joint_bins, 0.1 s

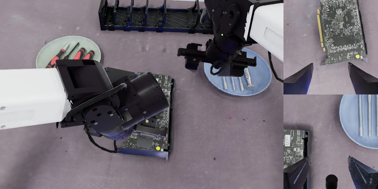R joints 20 108 93 -56 1 21, 409 -151 129, 30 11 -95, 1 -99 -11, 60. L joints -59 96 74 -53 -19 -49, 231 22 122, 39 -6 -92, -13 -99 1, 57. Camera -38 -41 621, 59 7 -81, 11 -99 0

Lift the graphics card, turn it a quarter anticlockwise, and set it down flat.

127 126 125 131 129 126 176 130 126 126 129 128 130 166
